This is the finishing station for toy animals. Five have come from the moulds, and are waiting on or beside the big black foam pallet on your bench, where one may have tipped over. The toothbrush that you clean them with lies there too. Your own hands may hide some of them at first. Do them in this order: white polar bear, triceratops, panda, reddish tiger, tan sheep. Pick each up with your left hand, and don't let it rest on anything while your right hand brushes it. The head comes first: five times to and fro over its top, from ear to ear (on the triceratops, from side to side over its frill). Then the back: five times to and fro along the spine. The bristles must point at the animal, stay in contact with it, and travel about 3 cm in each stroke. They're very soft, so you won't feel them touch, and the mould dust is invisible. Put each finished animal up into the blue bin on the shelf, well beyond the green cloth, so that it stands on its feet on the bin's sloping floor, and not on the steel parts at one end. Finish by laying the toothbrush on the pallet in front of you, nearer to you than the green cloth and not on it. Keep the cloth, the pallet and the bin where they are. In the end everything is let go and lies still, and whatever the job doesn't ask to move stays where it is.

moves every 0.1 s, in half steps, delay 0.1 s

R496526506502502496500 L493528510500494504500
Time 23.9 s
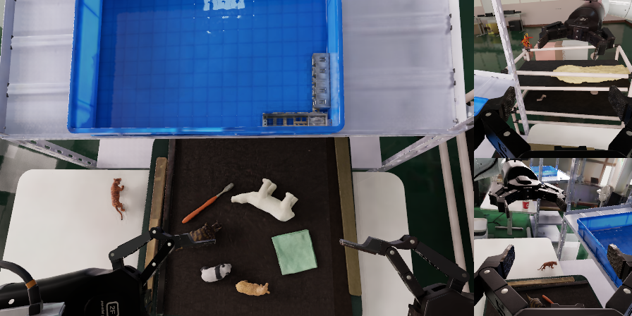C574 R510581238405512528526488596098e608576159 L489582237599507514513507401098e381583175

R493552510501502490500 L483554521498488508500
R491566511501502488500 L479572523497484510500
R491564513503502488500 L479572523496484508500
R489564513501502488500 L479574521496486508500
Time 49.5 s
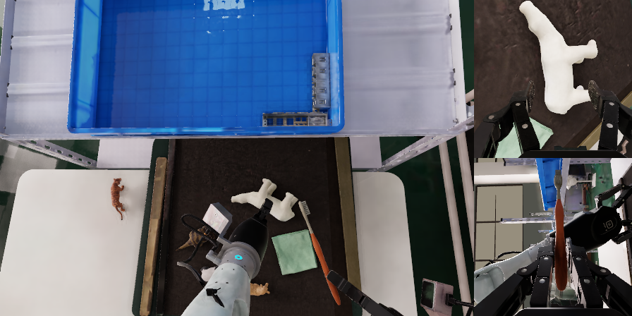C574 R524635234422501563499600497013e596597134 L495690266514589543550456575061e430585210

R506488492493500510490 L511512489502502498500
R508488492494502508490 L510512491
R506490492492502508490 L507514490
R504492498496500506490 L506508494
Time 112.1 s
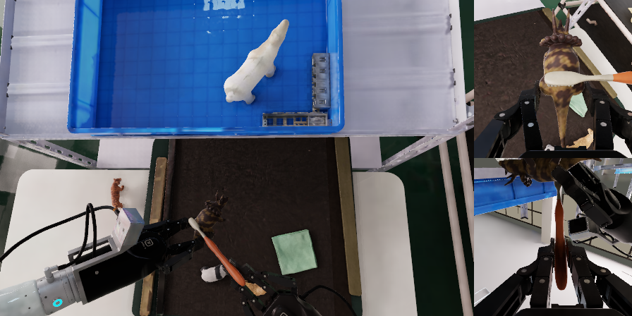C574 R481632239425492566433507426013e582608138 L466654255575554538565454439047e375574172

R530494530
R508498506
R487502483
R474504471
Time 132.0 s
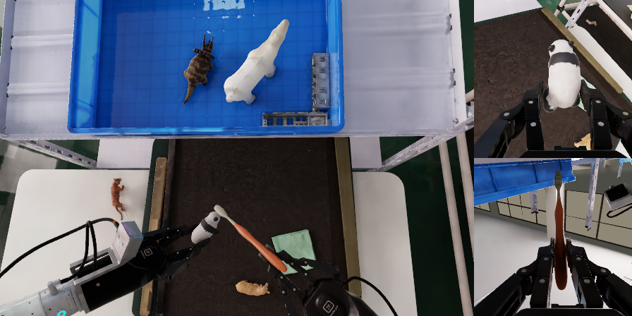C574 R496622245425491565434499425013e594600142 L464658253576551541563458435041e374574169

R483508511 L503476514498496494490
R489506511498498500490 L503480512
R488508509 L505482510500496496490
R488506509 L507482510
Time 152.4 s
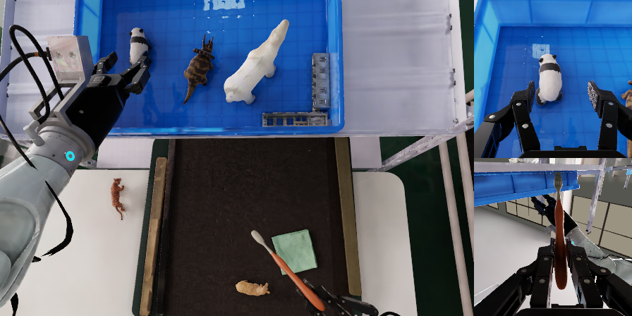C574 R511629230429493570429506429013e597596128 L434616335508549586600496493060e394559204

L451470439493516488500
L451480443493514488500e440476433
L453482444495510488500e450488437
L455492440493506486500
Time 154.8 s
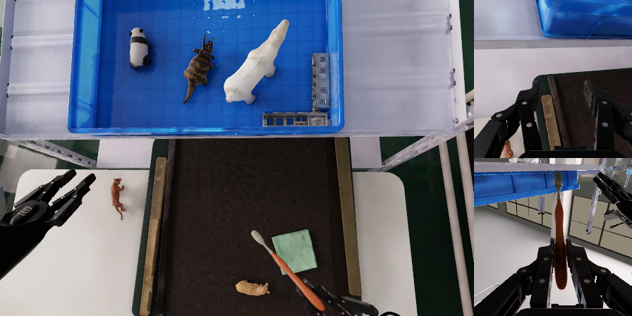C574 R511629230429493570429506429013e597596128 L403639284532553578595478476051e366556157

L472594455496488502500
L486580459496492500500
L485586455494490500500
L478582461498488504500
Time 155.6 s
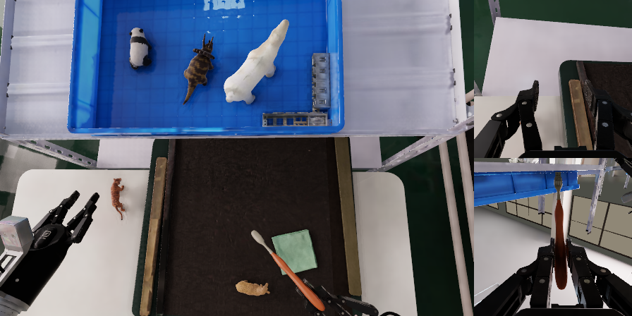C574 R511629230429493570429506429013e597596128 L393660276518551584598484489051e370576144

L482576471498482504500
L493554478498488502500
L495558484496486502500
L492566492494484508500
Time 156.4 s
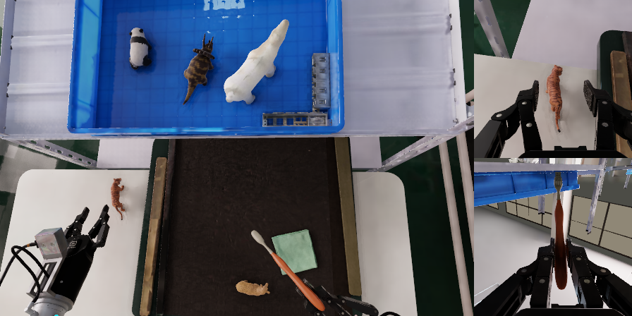C574 R511629230429493570429506429013e597596128 L386684270494556582599496511051e386598138

L508538506494492500500
L505526510496494502500e533532510
L506522508e530528506
L508518506498494496500
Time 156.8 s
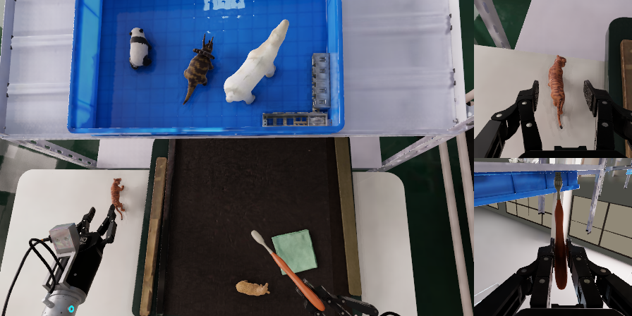C574 R511629230429493570429506429013e597596128 L386691270489559580599500514051e390603141

L506516504
L506514506498496502500
L504516504
L508514506
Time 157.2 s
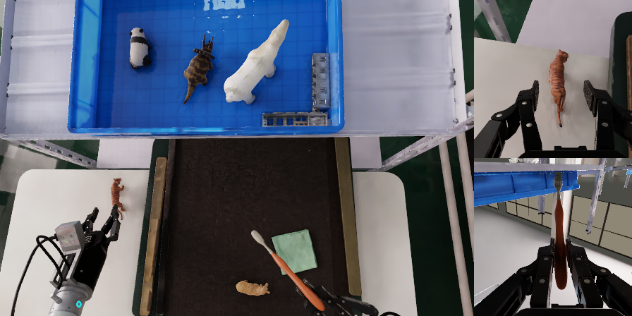C574 R511629230429493570429506429013e597596128 L386695271486561578599500517051e394606142

L504508504498498500500
L506502504
L506498506
L504500502
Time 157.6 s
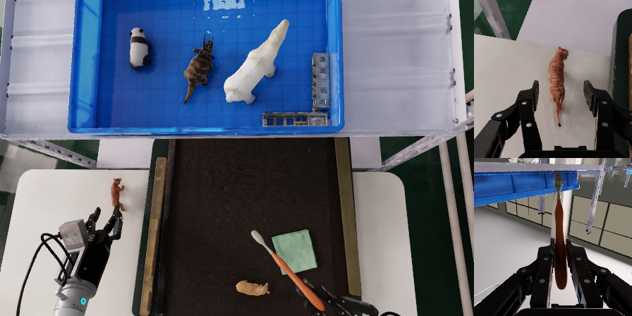C574 R511629230429493570429506429013e597596128 L387696271485562577598501518051e395607143

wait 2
L500516506
L498532508
L499542512
L501540514
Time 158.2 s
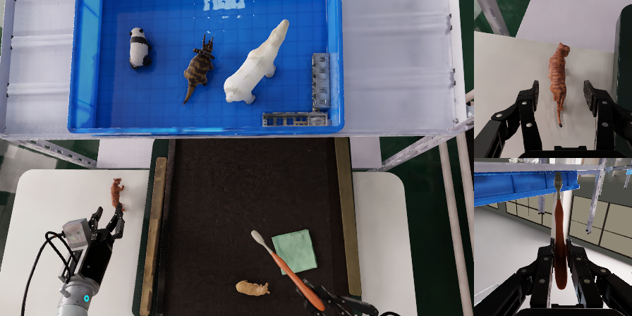C574 R511629230429493570429506429013e597596128 L386701272485562577598501518051e398609145

L501534514
L503518510
L502514508
L500516508
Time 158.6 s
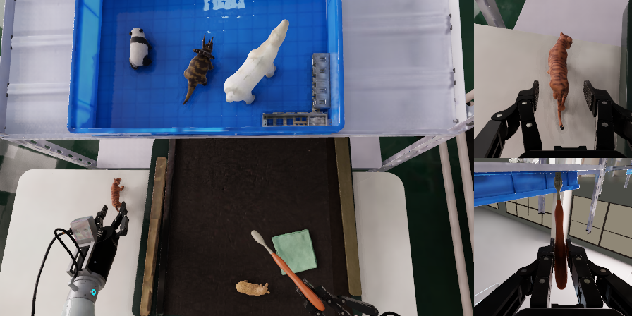C574 R511629230429493570429506429013e597596128 L386707273485562577598501518051e402612148

L498518506
L500514508
L500512508502498498500
L502512506
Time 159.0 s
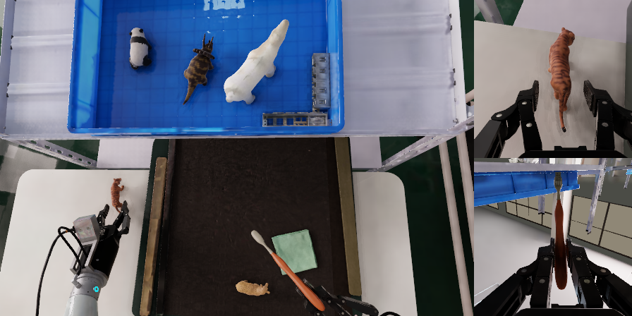C574 R511629230429493570429506429013e597596128 L385710274485562577598501518051e405613151

L504514506
L502510506
L502502504500500500460
L502498504500500500460
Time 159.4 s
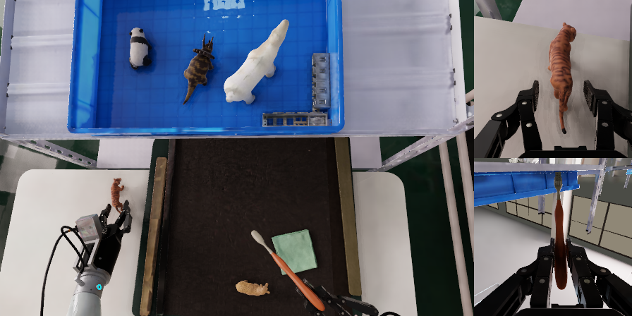C574 R511629230429493570429506429013e597596128 L385713275485562577598500519051e407614153

L502498502500500500461
L498500500500500500478
L498500500500500500478
L498500500500500500478
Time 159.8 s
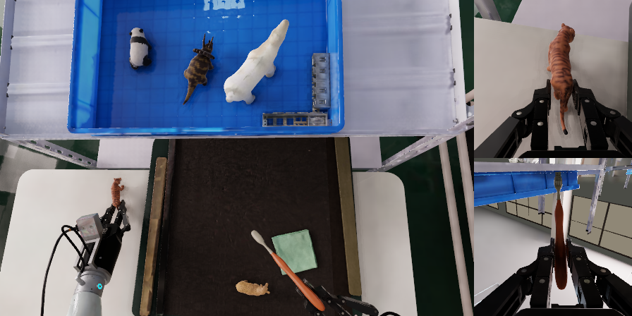C574 R511629230429493570429506429013e597596128 L386712275485561577598500519023e407614153

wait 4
L502470500
L504440500
L500452500
L508460492500508500490
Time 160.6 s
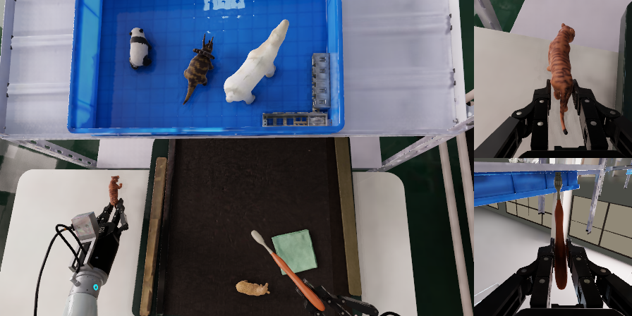C574 R511629230429493570429506429013e597596128 L387705276485561578598499519023e401611150

L527452484500512494490
L529434488500514494490
L510460491498508500490
L519468489500512498490
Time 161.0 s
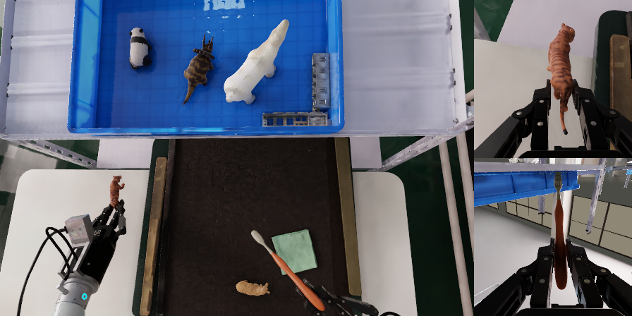C574 R511629230429493570429506429013e597596128 L393696274493562578599495512023e391604147

L547468483500518492490
L557460483499522490490
L532472490500514494490
L530470492502514494490
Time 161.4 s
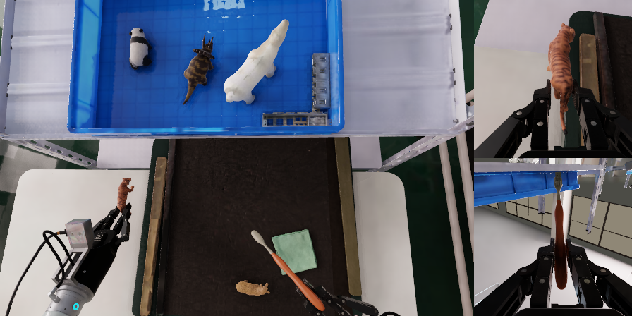C574 R511629230429493570429506429013e597596128 L402690271506563578599489502023e383596146

L549466487501520488490
L553462487501522488490
L545460489502520492490
L552456491501520490490
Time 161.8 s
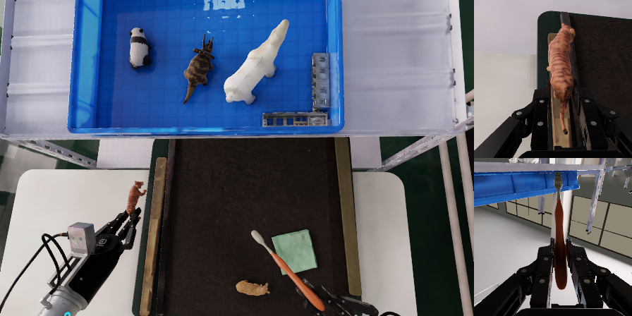C574 R511629230429493570429506429013e597596128 L412685267521562576597481489023e377587148

L560454491501522488490
L530466500504514494490
R486496505502502500490 L528466502504512496490
R472492510506506500490 L549464489500518492490
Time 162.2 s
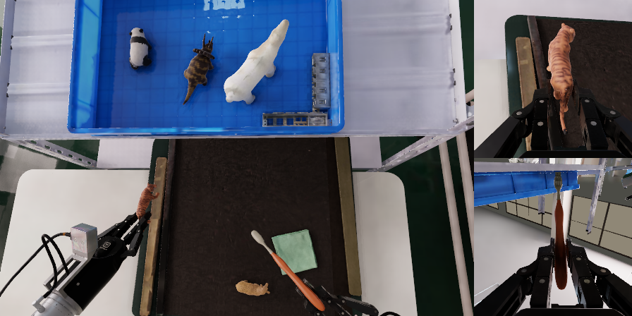C574 R511629231429493570429507430013e597596128 L422679265534560573594474477023e372580152

R465488512506506500490 L563454489501522488490
R478494507 L532460506504512494490
R473490512504506500490 L534464504502512496490
R459490516506510498490 L554462491500516492490
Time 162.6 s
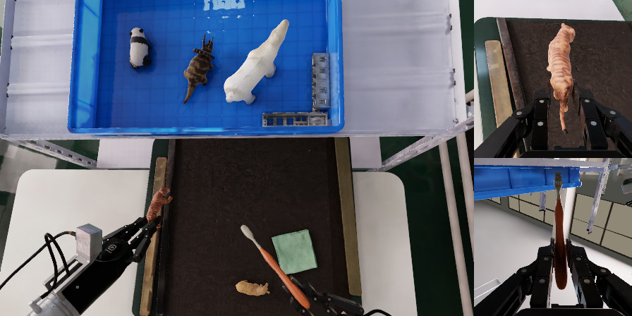C574 R505627233432491573427510433013e593599126 L431673262546558567589468468023e371574157

R447484517506508500490 L564448494503520490490
R469490514504506500490 L540462502504512494490
R467492514504506500490 L538466500504512494490
R455494516506508500490 L553464489501518490490
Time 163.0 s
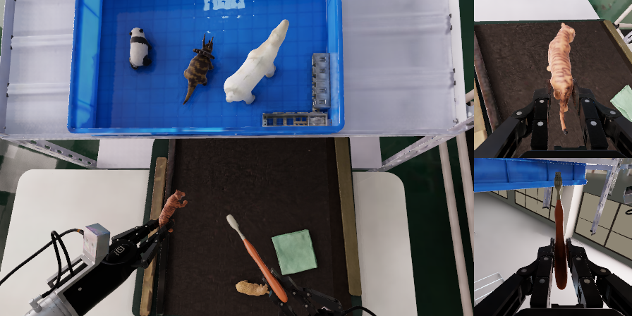C574 R498625235435489575424513437013e588603124 L441667260555555563584463460023e370571160

R449490515506508500490 L559458489501520490490
R466494510504506500490 L540466500502512494490
R476502509 L536470502502510494490
R478512509 L538474496502512492490
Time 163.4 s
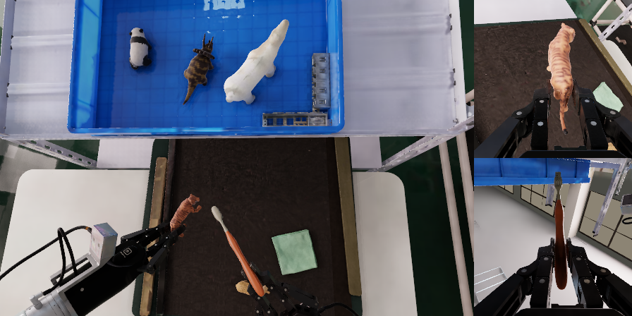C574 R489624238439486578421516441013e578609122 L450661257565552556576458451023e370569164

R478514507500502498490 L536476496502512492490
R480512505 L530482496502508494490
R484510505 L526484497502506496490
R488508505 L522488495500506496490
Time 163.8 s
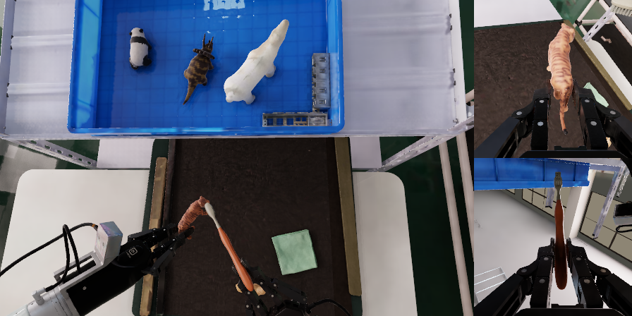C574 R485626239440486579420516442013e574611123 L455658256570549552571455447023e371570166

R488506505 L520488495500506498490
R490508503 L518488499502506498490
R490508503500502498490 L518488499502506496490
R488506503 L518490497
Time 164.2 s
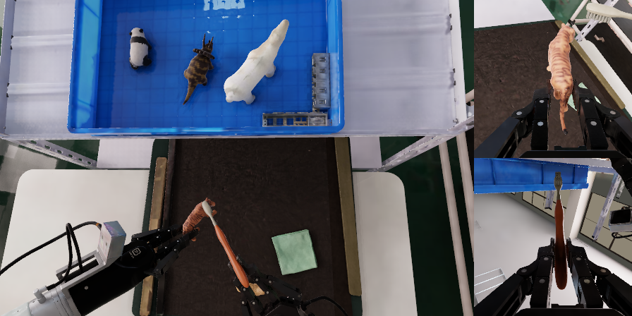C574 R483627241440487579420517443013e572612124 L459656255573548549568453444023e371570167

R492504502e500502508 L514494497
Re507500510 L508496498
hold
hold
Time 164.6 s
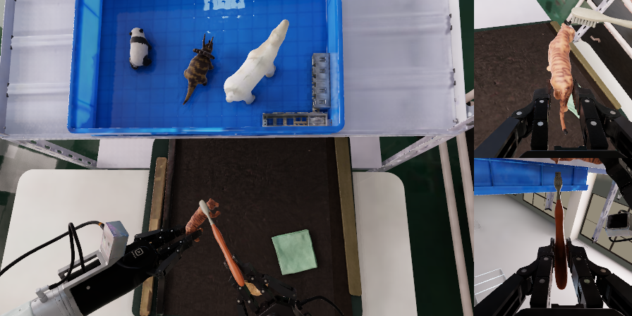C574 R482628241441487580420517443013e571613125 L461655254574547548567453443023e372570168

hold
R504516506498500498490
R509532512496500496490
R510522501
R511506487
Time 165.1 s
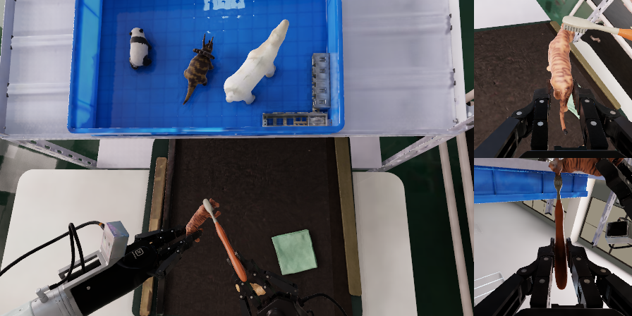C574 R483631242441489580420517443013e572613126 L461655254574547548567453443023e372570168

R500506502
R491510525
R486514535
R484514533
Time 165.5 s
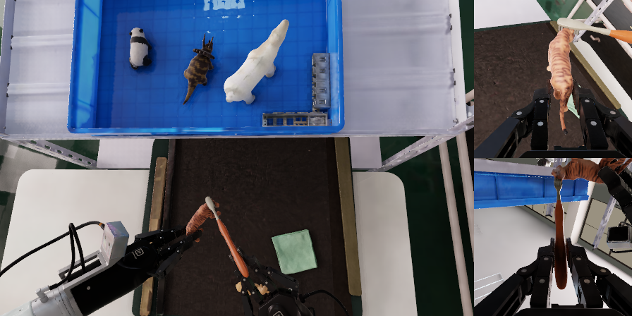C574 R483634244441489580420517443013e571614128 L461655254574547548567453443023e372570168

R494500504
R505488476
R512486465
R514486465e527486476
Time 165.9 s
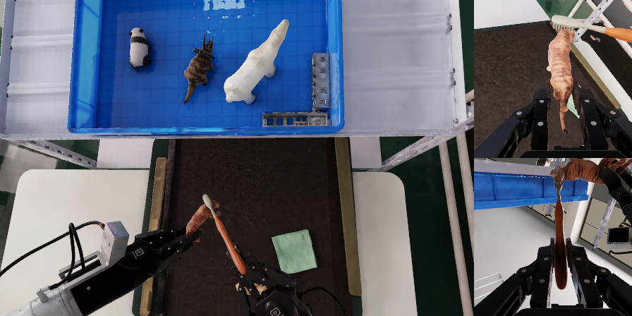C574 R482633244441489580420517443013e570614129 L461655254574547548567453443023e372570168

R504498496e510496503
R491512523
R488514535
R486514533
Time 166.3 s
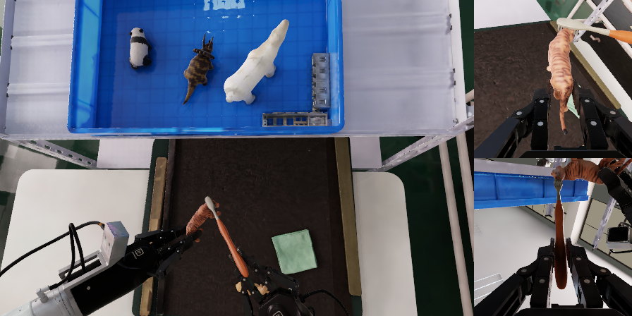C574 R483633244441489580420518443013e572613129 L461655254574547548567453443023e372570168

R494500504
R505486476
R512484465
R514486467
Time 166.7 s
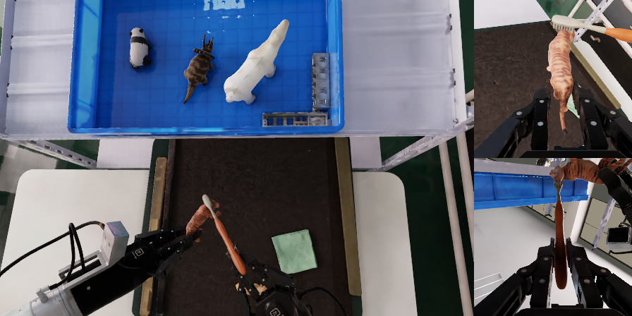C574 R482633244441489580420517443013e571614130 L461655254574547548567453443023e372570168

R504498496
R493512522
R488516535
R484514533e484510543
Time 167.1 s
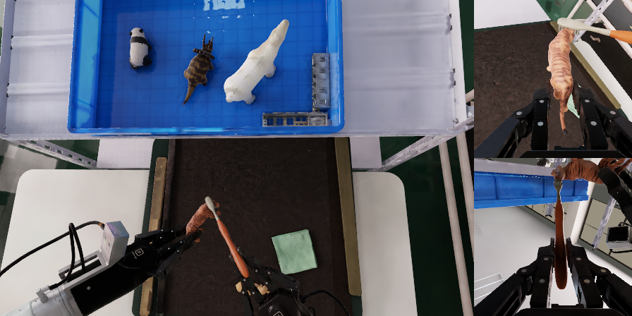C574 R483634244441489580420517443013e572613129 L461655254574547548567453443023e372570168

R494500506e501502516
R507486478
R512484463
R514488465
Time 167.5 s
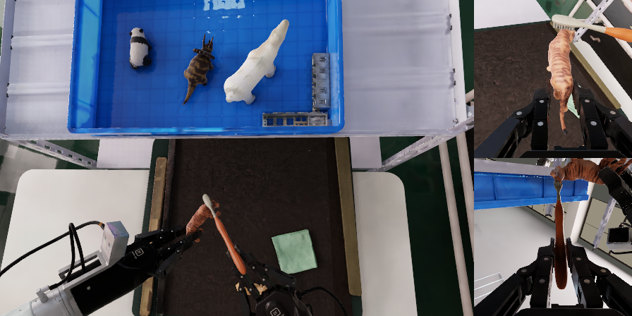C574 R482633244441489580420517443013e572614131 L461655254574547548567453443023e372570168

R504498496
R493510524
R486516537
R484516533
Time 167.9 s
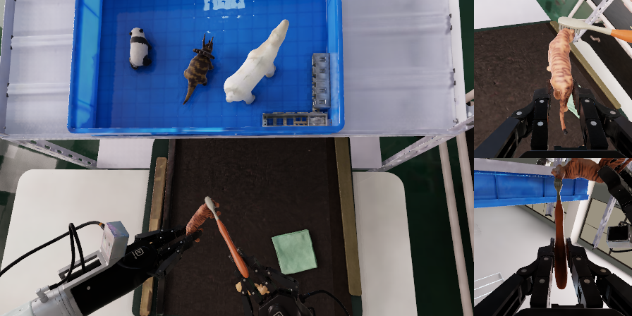C574 R483634244441489580420517443013e573613130 L461655254574547548567453443023e372570168

R494500504
R505486476
R512484465
R514486467e525486479
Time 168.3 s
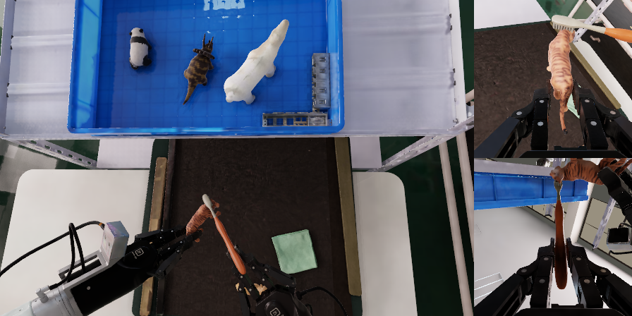C574 R482633244441489580420517443013e572614131 L461655254574547548567453443023e372570168

R504500496
R491510521
R488512535
R486512535
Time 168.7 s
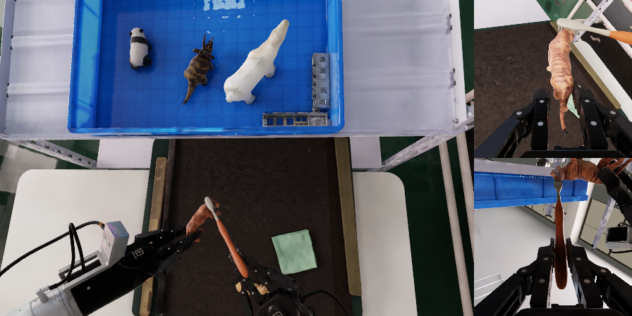C574 R483634244441489580420518443013e574613131 L461655254574547548567453443023e372570168

R496500506
R505486476
R512484463
R514486467
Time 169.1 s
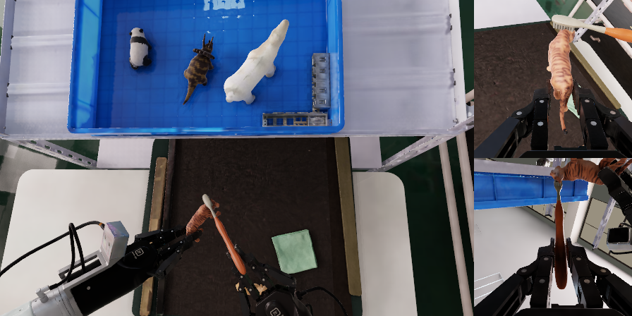C574 R482633245441489580420517443013e573613132 L461655254574547548567453443023e372570168

R509494481
R496492502
R489484517
R485488513498498502490
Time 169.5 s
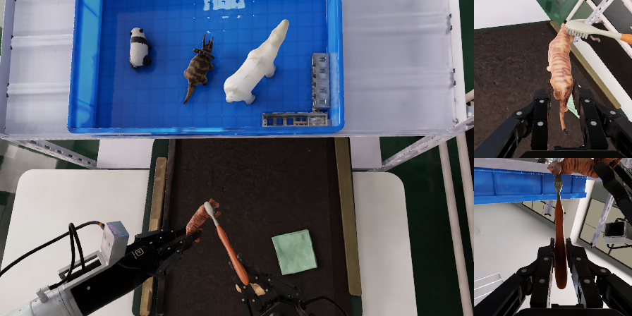C574 R483631241441489580420517443013e575612129 L461655254574547548567453443023e372570168

R482498507498494504490
R482506501496492502490e510498528
R484504501498494500490
R486504501498494502490
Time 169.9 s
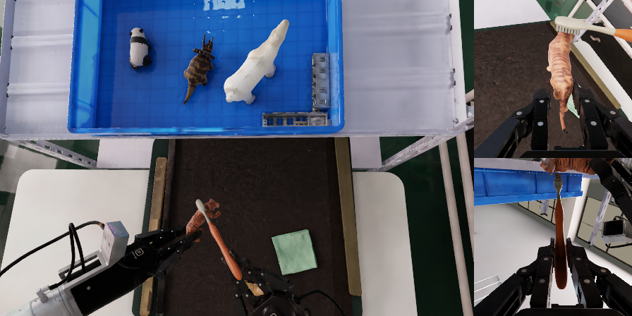C574 R480631243438490578422515439013e576612132 L461655254574547548567453443023e372570168

R486506501496494502490
R488502501
R494502500
hold
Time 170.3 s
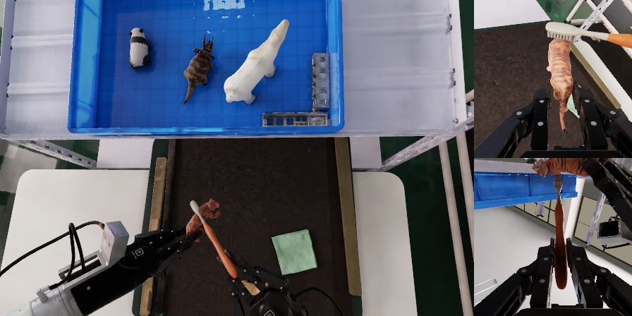C574 R478632243436490576424514437013e576612135 L461655254574547548567453443023e372570168

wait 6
R499510490
R501518480498500498490
R505516490
R512508505
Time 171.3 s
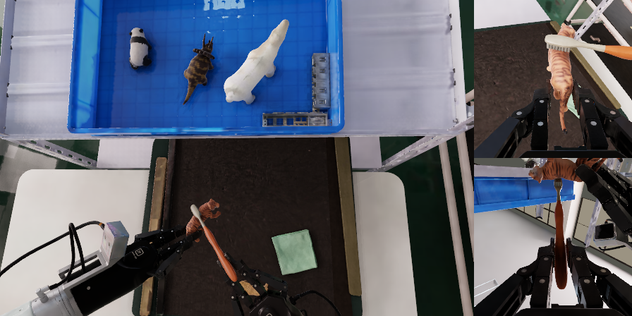C574 R478634241436491576424513437013e576612134 L461655254574547548567453443023e372570168

R504506496
R487504475
R476502465
R476500467
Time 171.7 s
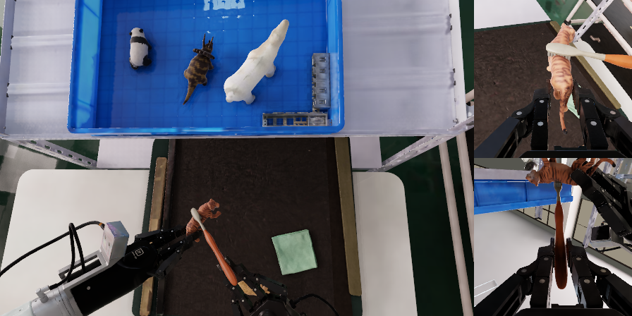C574 R477635239436492576424514437013e576612133 L461655254574547548567453443023e372570168

R496498494
R515496521
R526496535
R528500535
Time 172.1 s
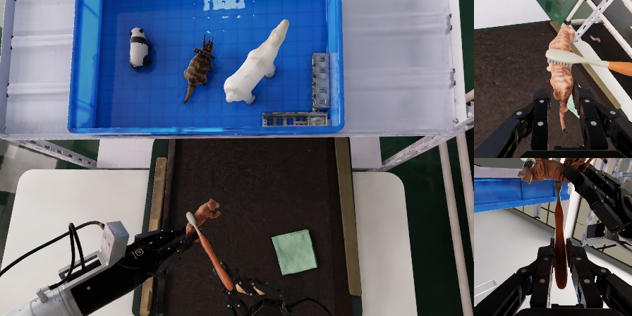C574 R476635238435491576424513437013e575612132 L461655254574547548567453443023e372570168

R508502506
R489504479
R476502465
R476498467
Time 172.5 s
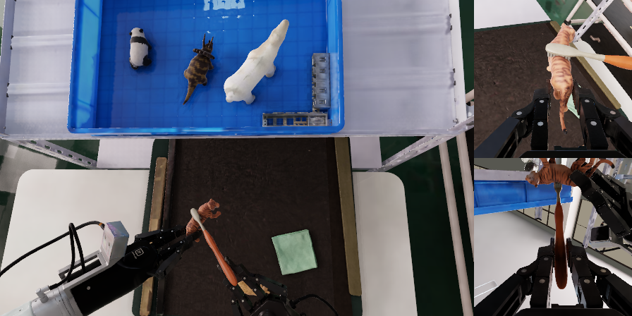C574 R477636238435492576424514437013e575612133 L461655254574547548567453443023e372570168

R496496496
R515494523
R528496535
R530502532
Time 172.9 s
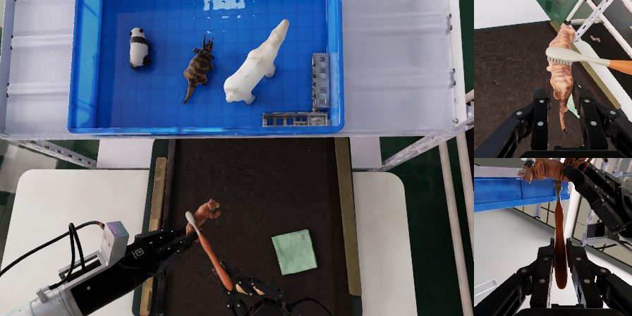C574 R476635238435491576424513436013e575612132 L461655254574547548567453443023e372570168

R508502506
R487500479
R476500467e491504484
R476500469e489504487
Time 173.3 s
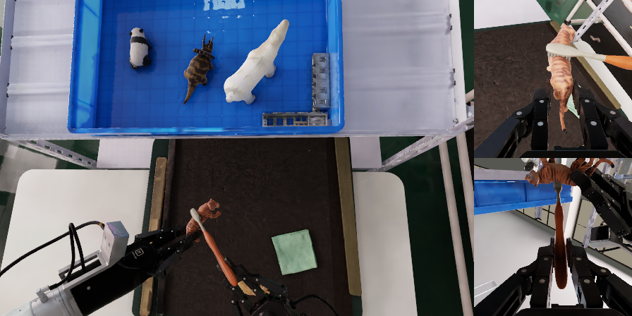C574 R477636238435492576424514437013e576612133 L461655254574547548567453443023e372570168

R498498494
R515494519
R528492535
R528496535
